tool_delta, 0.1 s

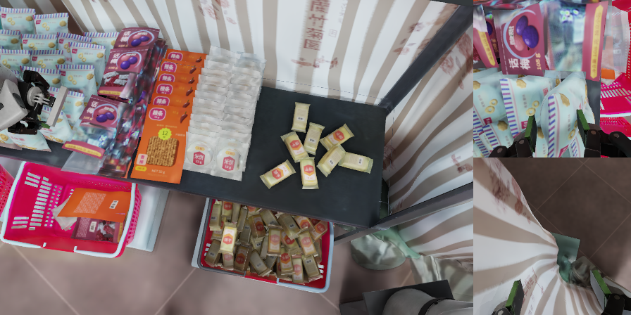R 557 507 279, -7 89 45, 98 -1 19, 87. L -450 746 372, 4 98 18, -18 18 -97, 56. Camera 1320, 0 94 33, 100 0 0

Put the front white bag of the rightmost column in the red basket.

R500500500500500500501 L502485470500500500499
